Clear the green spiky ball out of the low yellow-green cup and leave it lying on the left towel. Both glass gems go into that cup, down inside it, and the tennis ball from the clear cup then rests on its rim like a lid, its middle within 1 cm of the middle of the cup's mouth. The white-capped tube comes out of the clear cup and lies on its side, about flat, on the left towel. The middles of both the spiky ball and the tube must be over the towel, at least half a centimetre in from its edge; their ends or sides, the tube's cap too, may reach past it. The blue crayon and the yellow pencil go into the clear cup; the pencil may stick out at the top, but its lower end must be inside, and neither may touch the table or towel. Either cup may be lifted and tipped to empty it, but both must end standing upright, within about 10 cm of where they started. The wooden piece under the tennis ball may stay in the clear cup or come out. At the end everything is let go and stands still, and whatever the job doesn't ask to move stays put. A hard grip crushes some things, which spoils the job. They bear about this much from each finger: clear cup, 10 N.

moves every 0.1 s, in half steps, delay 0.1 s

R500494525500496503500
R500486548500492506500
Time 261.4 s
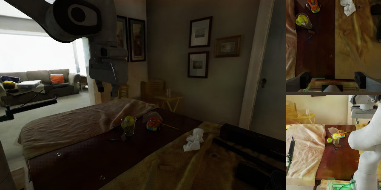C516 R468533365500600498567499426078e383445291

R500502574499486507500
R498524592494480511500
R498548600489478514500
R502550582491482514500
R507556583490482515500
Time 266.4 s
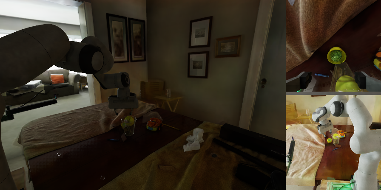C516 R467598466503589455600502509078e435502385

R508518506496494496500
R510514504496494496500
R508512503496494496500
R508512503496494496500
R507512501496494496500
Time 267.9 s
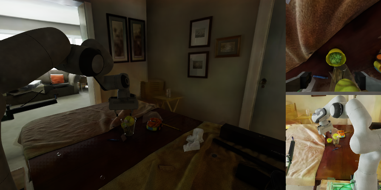C516 R467600467504589454599501511078e435504385

R506506500
R504506501
R504506501
R504508501
R504508501
R503508500
R503508500
R503508500
R503508500
R504508499
R504508499
R504506501
R504504501
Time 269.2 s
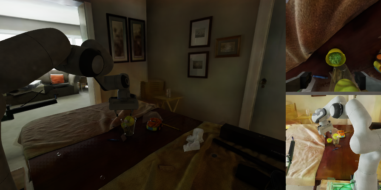C516 R468600467504589454599501511078e435505385

R504504501
R504504501
R503504500
R503504500
R506530494
R507554490
R510576487
R511588486
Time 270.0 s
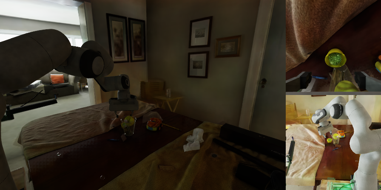C516 R468604465504588453599501511078e435507386

R511580489
R511566492
R510540499
R508518503
R507506507
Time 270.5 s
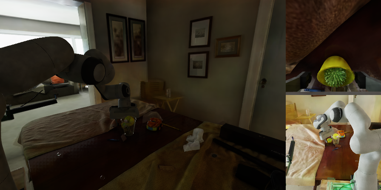C516 R469616463505588452599501511078e436513386

R507500507
R506502506503498497495
R504504504501498499495
R504504504501498499494
R504504504501498499494
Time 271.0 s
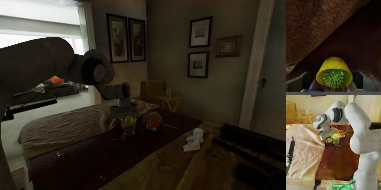C516 R469615463505588453599501511071e436513386

R504504504501498499495
R503504503501498499494
R503506503501498499494
R503506503501498499494
R503506503501498499495
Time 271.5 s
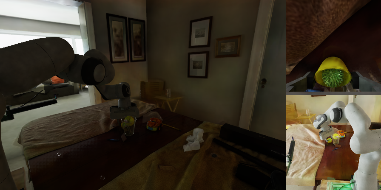C516 R469615463505588453599500511059e436513386

R503506503501498499495
R494476520503502500507
R484448535506506500500
R476436544513522501500
R466432545518536502500
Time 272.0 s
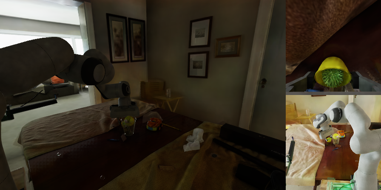C516 R469612467506589456599498511058e435512386

R460442539523548503500
R457450534525552506500
R455460531530554504500
R450468527530554504500
R445472524530552502500
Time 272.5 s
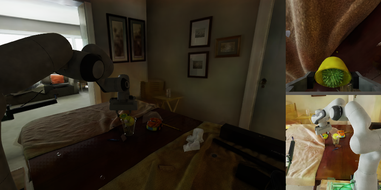C516 R464605478499596472599496485058e435508386

R439474524530552502500
R436476524530550499500
R433476524530550496500
R435478522530550493500
R438478522530548490500
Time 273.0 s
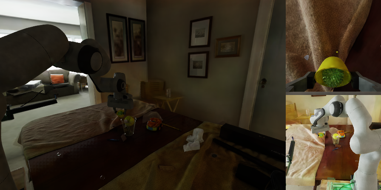C516 R456603488500600494591498458058e432501385

R446482519530546487500
R453484515530544485500
R460486511531542480500
R465488510531540478500
R470490507533538473500
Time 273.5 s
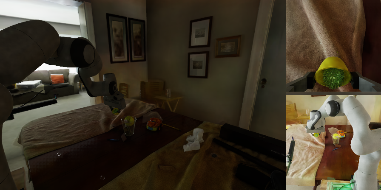C516 R447603497512598515579500438058e423498387

R475492505533536471500
R479494504531534469500
R483496506533532468500
R489502508531530466500
R491510511533530465500
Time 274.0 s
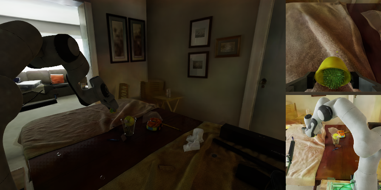C516 R440602501536588531567498426058e406499389

R496514513534528463500
R498516516534526461500
R501516518534526461500
R504516524534524458500
R505516528534524458500
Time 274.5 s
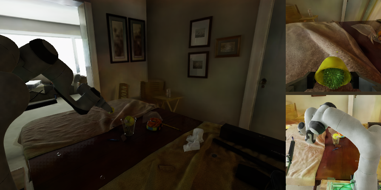C516 R435605504560570539556497417058e386511389

R511514528531524458500
R517510523527520468500
R521506521523516472500
R527502519521516476500
R531496517521518476500
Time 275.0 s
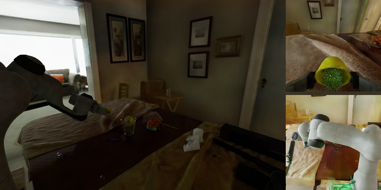C516 R431608507575551542550496414058e376526387

R528494514520518480500
R524494513519516479500e513562496
R523496511520516478500e518562496
R527494507518514485500
R528498503516514493500
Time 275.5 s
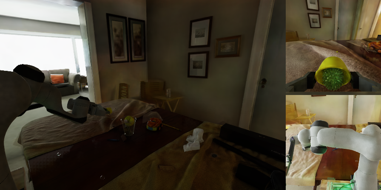C516 R430609510584535541545495411058e376535385

R531496500511512500500
R535488499511512503500
R538484499510512504500
R540484497510514504500
R538486496508514506500
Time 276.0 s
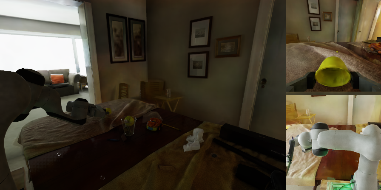C516 R430609510585532542546495411058e377539385

R538488496508514506500
R538490496508514506500
R538490496508514506500
R538490496508512506500
R538490496508512506500
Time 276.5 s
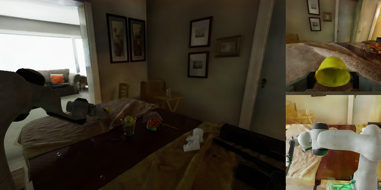C516 R429609510585532542546495411058e376539385

R540490495508512506500
R500500500500500500500
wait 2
R517494497
R531490497504506501500
R537488497504508501500
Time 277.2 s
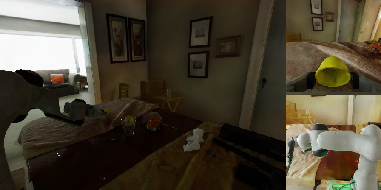C516 R426610511584531544548493413058e376540384

R531490497503508503500
R521496496503506503500
R516496496503506503500
R513498496503506503500
R513498496503506503500
R511498497503506503500
R513496496503506503500
R513498496503506503500
R513498496503506503500
R513496496503506503500
R511498497503506503500
R513498496503506503500
R513498496503506503500
R513498496503506503500
R513496496503506503500
R513498496503506503500
R511498497503504503500
R511498497501504504500
R510498496501504504500
R510498496501504504500
R510498496501504504500
R514474494501504504500
R517452492501504504500
R528438483497496511500
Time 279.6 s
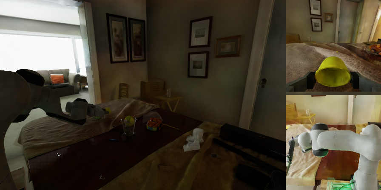C516 R429608511585530543547493412058e376537385

R533430471490490518500
R540442455480482528500
R543456441473476532500
R541474431469472537500
R537488427466470537500
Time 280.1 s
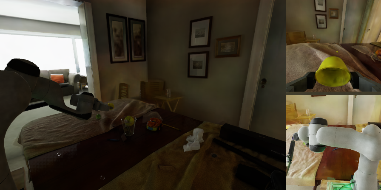C516 R437599510574543552560493420058e375526386

R532496427463470537500
R527496431463468537500
R524492437462466535500
R520486441462464535500
R517482444462464535500
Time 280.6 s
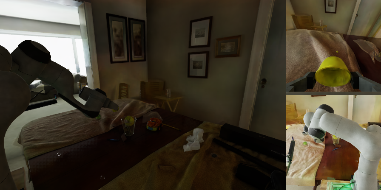C516 R448600500555566551575488435058e389507388

R513476445462462535500
R509472446463460534500
R509470446463460531500
R506470446463460528500
R503474446462458524500
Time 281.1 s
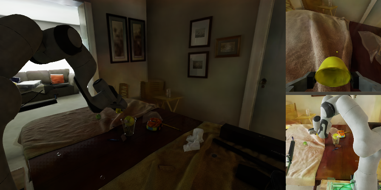C516 R457599491531586541588490454058e420491385

R502478448462458521500
R500480449462458521500
R497482452460460520500
R497480455459460518500
R500478460459462515500
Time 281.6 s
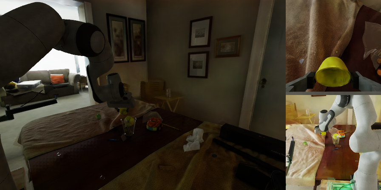C516 R465598481513597521597492478058e441486376

R503476469460462514500
R503480475459462512500
R504486479460462511500
R503498486459462510500
R501510493459464510500
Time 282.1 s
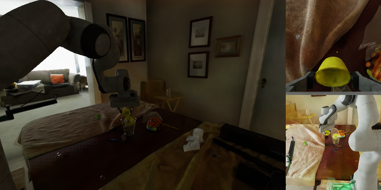C516 R471596472507600497600493499058e446487373

R497524500460464508500
R493534507459464507500
R486544517460466503500
R483548523465468498500
R483546528472472494500
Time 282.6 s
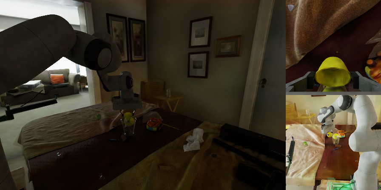C516 R474601467505595468598501521058e445498378

R486530528483478494500
R491522525487484493500
R497512523492486494500
R500508520492488494500
R498508518493488493500
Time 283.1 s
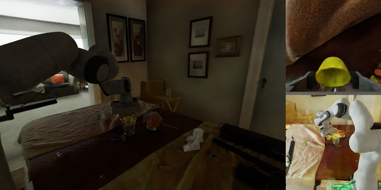C516 R473608468509591460596503528058e441509384

R496510518493488493500
R491512520493486493500
R490510518494486494500
R491504520497488494500
R493498518497490494500
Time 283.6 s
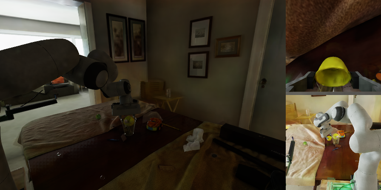C516 R473611468511590457595503531058e439515385

R494492517499492496500
R494488517499492496500
R493488516500492494500
R490490515500492494500
R490492515500492494500
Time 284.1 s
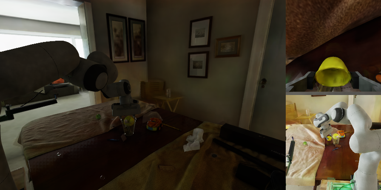C516 R473612469511589456595503531058e439516385

R490492515500492494500
R490492515500492494500
R491492514500492494500
R491492514500492494500
R490492513500494497500
R493492513
R494492511
R496492510
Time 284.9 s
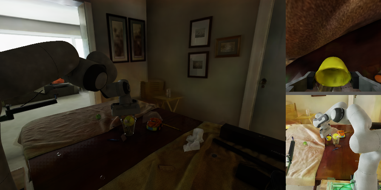C516 R473611469513589457595502532058e438516386

R494494508
R494494508
R494494508
R494494508
R494494508
R494494508
R494496508
R494498506
R496500504
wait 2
